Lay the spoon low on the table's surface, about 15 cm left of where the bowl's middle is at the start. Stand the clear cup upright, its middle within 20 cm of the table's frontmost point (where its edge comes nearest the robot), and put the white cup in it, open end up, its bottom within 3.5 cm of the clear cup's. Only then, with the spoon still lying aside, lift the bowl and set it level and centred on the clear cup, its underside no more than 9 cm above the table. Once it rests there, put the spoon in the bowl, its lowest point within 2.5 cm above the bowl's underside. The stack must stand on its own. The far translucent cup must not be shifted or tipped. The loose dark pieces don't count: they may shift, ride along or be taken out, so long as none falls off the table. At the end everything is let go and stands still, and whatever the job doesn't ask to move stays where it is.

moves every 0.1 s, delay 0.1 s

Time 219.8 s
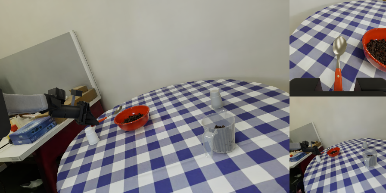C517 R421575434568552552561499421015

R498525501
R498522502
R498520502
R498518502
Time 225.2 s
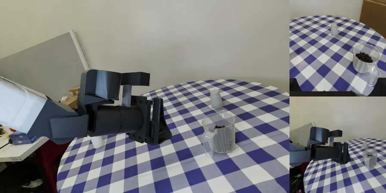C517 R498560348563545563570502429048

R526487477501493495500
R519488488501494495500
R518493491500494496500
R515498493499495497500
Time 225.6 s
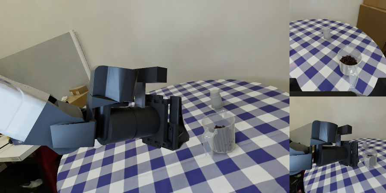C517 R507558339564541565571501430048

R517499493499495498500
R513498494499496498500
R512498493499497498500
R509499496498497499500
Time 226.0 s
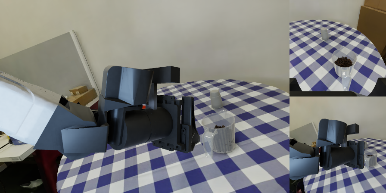C517 R512558336562540567573501432048

R509500498498497499500
R508500498
R507501497
R507501496
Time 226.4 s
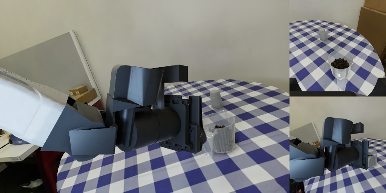C517 R515559335562539568574500433048

R507502496
R506501497
R503500498
hold
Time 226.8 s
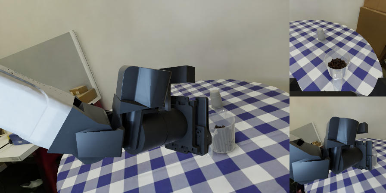C517 R517559334562539568574500433048

hold
hold
hold
hold
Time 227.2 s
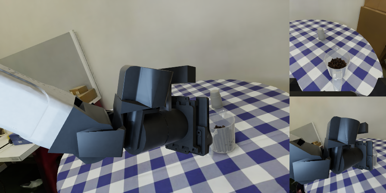C517 R517560334561540568575500434048

hold
hold
hold
hold
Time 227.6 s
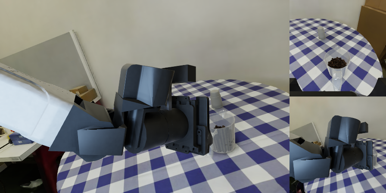C517 R517560334561541568575499434048

R501498501
R501498501
R503500503
R504504505
R508509510
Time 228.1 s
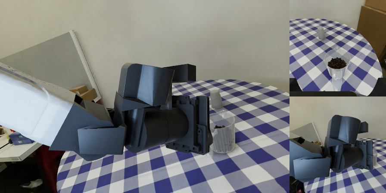C517 R517559334561541568575499434048

R510516512
R508514510
R507512511
R508507511
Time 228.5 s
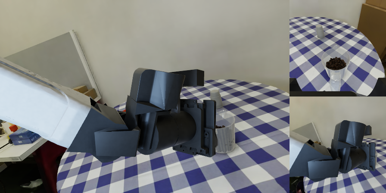C517 R520564336560542568576500434048

R511505511501502498500
R510505510501502498500
R507505507501502499500
R506505507501502499500
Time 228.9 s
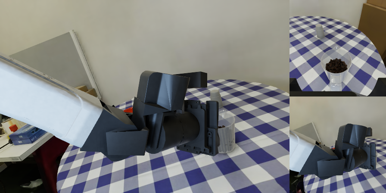C517 R522565338560542569576499435048

R506505507501503499500
R507505508502502499500
R507506509502502499500
R505504507
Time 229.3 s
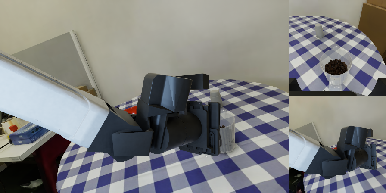C517 R523567339560542569576498435048

R503503505
R502501505
R502500504
R502501504
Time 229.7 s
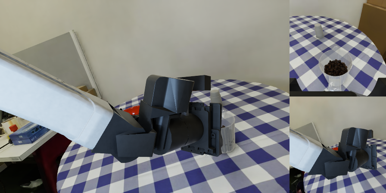C517 R524568340560541569576499435048

R502501504
R501502503
R501501502
hold
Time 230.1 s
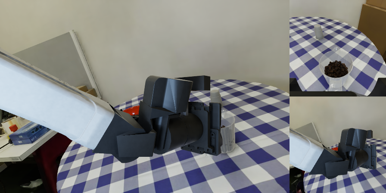C517 R524568341561540568575499434048

hold
hold
hold
hold
R500501499499500500460
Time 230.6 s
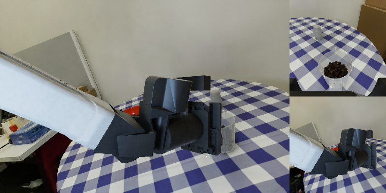C517 R524568341561540568575499433048

R500501499499500500460
R499501499500500500464
R499501500500500500478
R499501500500500500479
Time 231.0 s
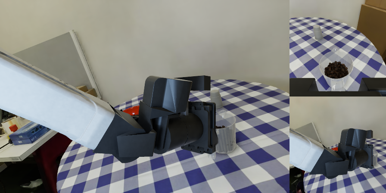C517 R524568341562540568574499433021

R499501500500500500479
R499496500
R499490500
R497481499496498500490
R496472499494497501490
R493465497488494501490
R490459495483492500490
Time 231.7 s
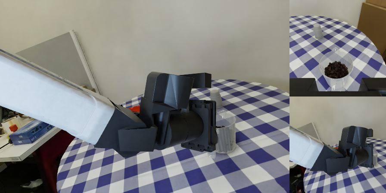C517 R524567341560544567575499434021

R488456494479489499490
R486455493476488498490
R484460491475487498490
R481466489473487499490
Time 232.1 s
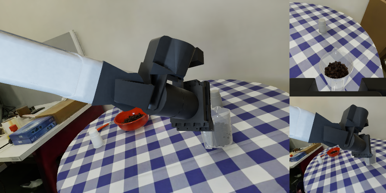C517 R523558341553557563581488443021

R478473489472487499490
R477478490472488498490
R477484493471488497490
R477488494471488496490
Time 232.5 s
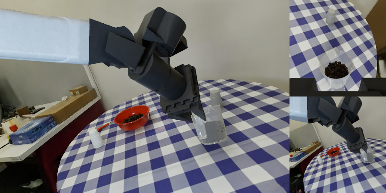C517 R519552341547571553587474458021

R480490495471488495490
R483493495472489494490
R485496494471490495490
R486498493471490495490
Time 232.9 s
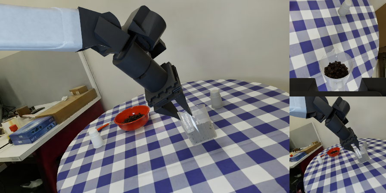C517 R512549343544580540590462477021

R487500494470490495490
R486500494470491494490
R487501497470492492490
R488502499471492491490
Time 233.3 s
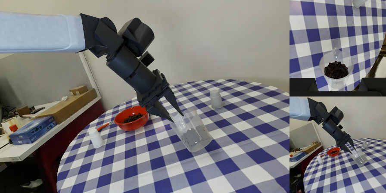C517 R508551345545587522589454498021

R490503502471493490490
R492503503472494489490
R494501503472495487490
R494499503472495487490
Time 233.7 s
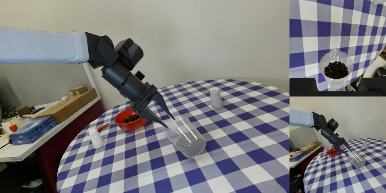C517 R503555349550586503585450519021

R498494499480497490490
R500491498482498490490
R501489497482499490490
R502488498481500489490
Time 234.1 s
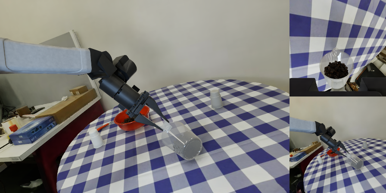C517 R499558352557582490579449533021

R501490497480500490490
R498491497480500491490
R498490496480500491490
R500488494480501490490
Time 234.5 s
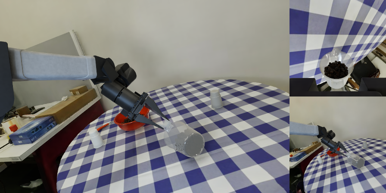C517 R500558354564574478575448542021

R501486492480501490490
R503486488480501490490
R503486486480501490490
R505486485480501490490
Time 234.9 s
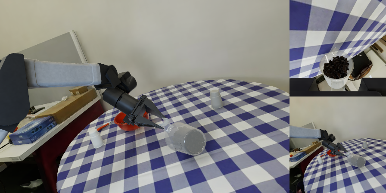C517 R500558353569565467571450550021

R505486486480500490490
R504486490485500492490
R503487493489500495490
R501490495493500497490
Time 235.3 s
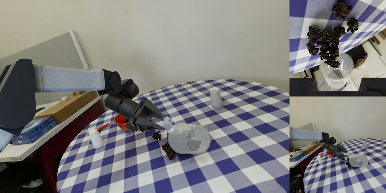C517 R501556350573554458568452556021

R501493497494499498490
R501494497495499499490
R501495497496499499490
R500496498497500500490
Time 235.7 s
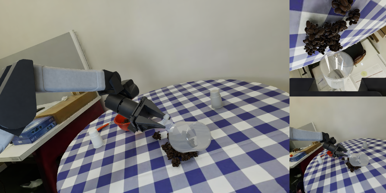C517 R501555350574551457566453558021

R500498498
R499499498
hold
hold
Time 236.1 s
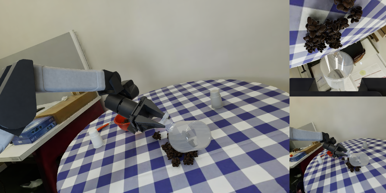C517 R501554349574550456566454559021

hold
R501495499502500500490
R502489498504499501490
R503478495507499502490
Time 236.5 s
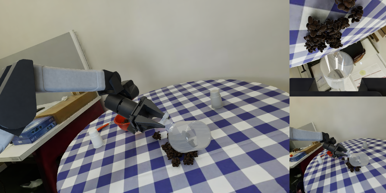C517 R501554349574550455566455559021

R504467493510499503490
R504452492515498504490
R506442490518498505490
R506441488519498506490
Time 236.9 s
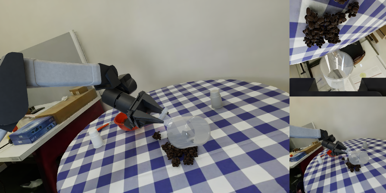C517 R502548348573554459567454558021

R505446488518498507490
R499457490519498509490
R493464491520498510490
R484472491524498511490
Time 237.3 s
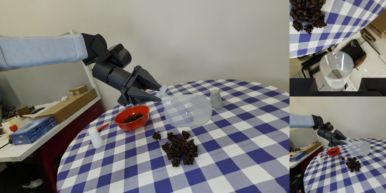C517 R504534344571563468569448551021

R479477491527499511490
R474483491530501511490
R472489492532502512490
R472495495533503512490
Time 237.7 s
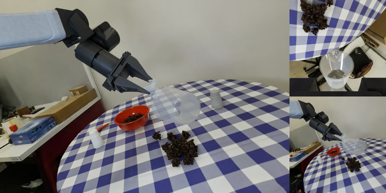C517 R498527341564575482574446540021

R472497496533503512490
R472495498534504512490
R472493500535504511490
R472491501535504511490
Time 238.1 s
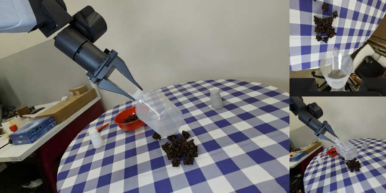C517 R490527337554584499582447524021

R471491501535503511490
R470492502535503511490
R469494504535503511490
R467498508535502510490
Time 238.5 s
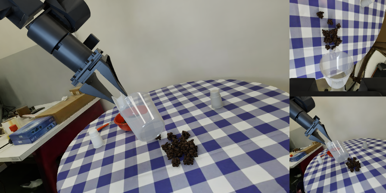C517 R482526333546587519588452505021

R466502511535502509490
R463508515535502508490
R463511518536502508490
R464511521536503507490
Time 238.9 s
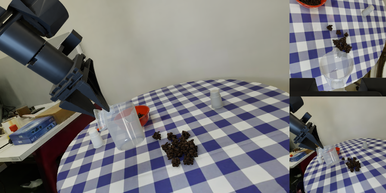C517 R470530331539583540592461490021

R465509522537503506490
R466507523537503505490
R465506523537503505490
R466504524537502505490
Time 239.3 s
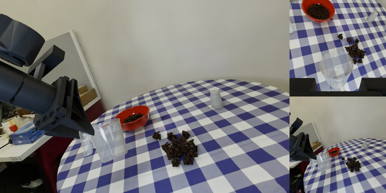C517 R458540332536573558593473476021

R465504524537502505490
R468504524535501505490
R471504523532500504490
R481505521526500502490
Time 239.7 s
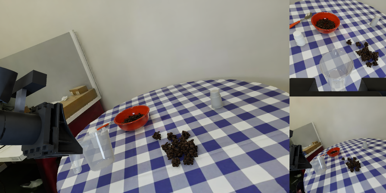C517 R447548334536558573593486466021

R488507519522499501490
R494509517517499499490
R498512515513498498490
R498506513510497498490
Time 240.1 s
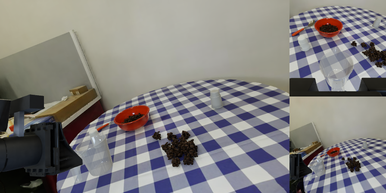C517 R444556336536549579592493462021

R498505511509497498490
R498503511509497498490
R497505509508497498490
R496507507507497499490
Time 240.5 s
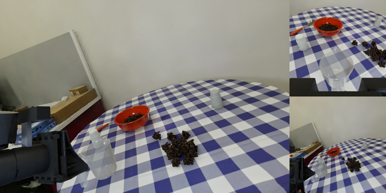C517 R444562337537547580592493462021

R495504507507497499490
R496501508507497499490
R496499508507497499490
R495499507507497499490
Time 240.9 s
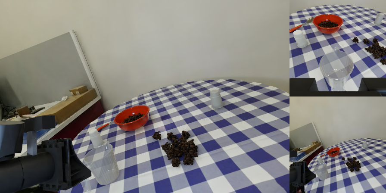C517 R444566337537546581592493461021

R494501506506497500490
R493503505505497500490
R493503504505497501490
R492502502504497501490
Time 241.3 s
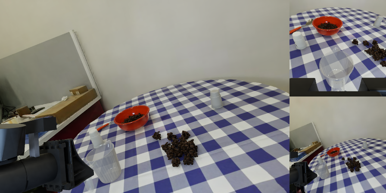C517 R445567338538543582592493461021

R491502501503497502490
R491501501502497502490
R491501501502497502490
R491501501502497502535
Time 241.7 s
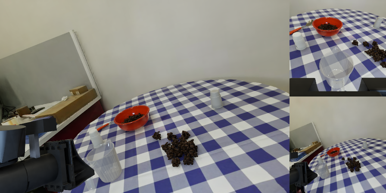C517 R445567339538542582592492461021

R491501501502497502535
R493501501502497502533
R496498502502498501512
R500496502
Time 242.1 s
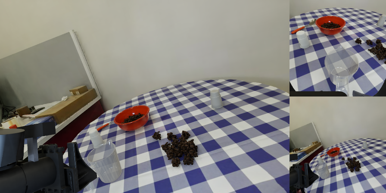C517 R443568338535542584593495464057

R502496501
R502497500
R503498500
R502498500
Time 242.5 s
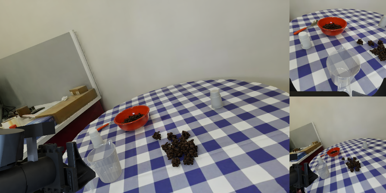C517 R442568339534542584593496465056

R502498500
R501498500
hold
hold
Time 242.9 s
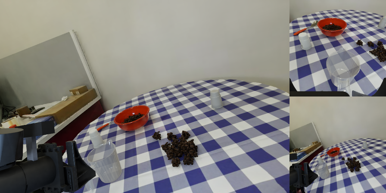C517 R443567339534541585593495465056

hold
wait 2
R500496498
R499491496
R498481494
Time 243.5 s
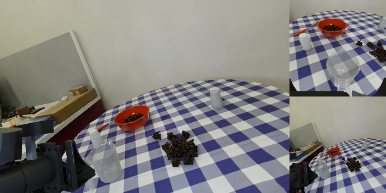C517 R443566339534540585593495465056

R497475492
R496471494
R494472496497500503500
R489482504497500504500
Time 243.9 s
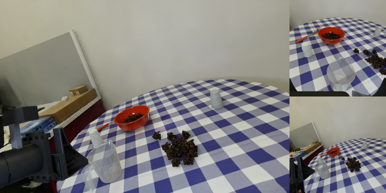C517 R443555338536536586593493464056

R485492511498500505500
R480503521500500505507
R481505528503502504507
R484504534506504502509
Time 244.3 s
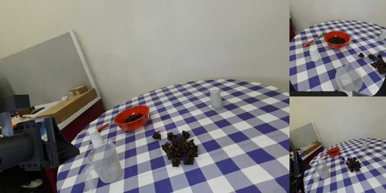C517 R437552343532537587594496467061

R487501538509505500500
R490501538511508498505
R491502538511509497500
R492504536512511497500
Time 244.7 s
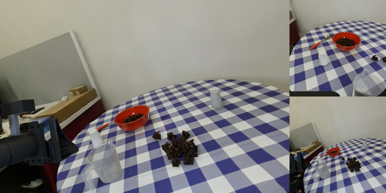C517 R429556354531534589595498468067

R493505536513513496500
R494504537514514496500
R494501538515514496500
R495495541516514496500
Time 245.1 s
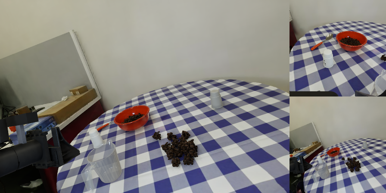C517 R423565364537531588592496462068

R495491544518514496500
R495495543517513496500
R495501538515513497500
R500499525511510498500
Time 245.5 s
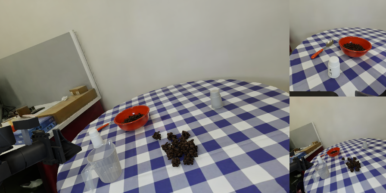C517 R419568377546520586589496454068

R504501520509509498500
R506503518508507499500
R505509520506506499500
R502509513503503499500
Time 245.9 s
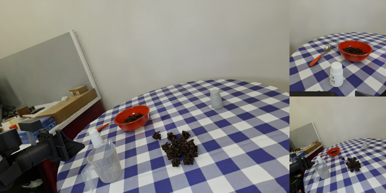C517 R419570384553513584585498447068

R503508510503502499500
R503506509503501499500
R504509510
R504509509
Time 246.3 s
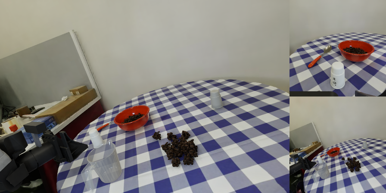C517 R419572386554511584584499446068

R503509508
R504509508
R505510508
R505509506
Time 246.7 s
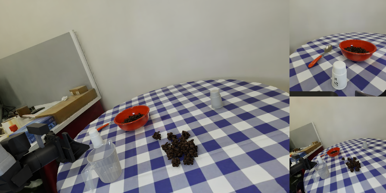C517 R420574388554510584584500446068

R503506505
R502505503
R501504503
R502504503
R502505503
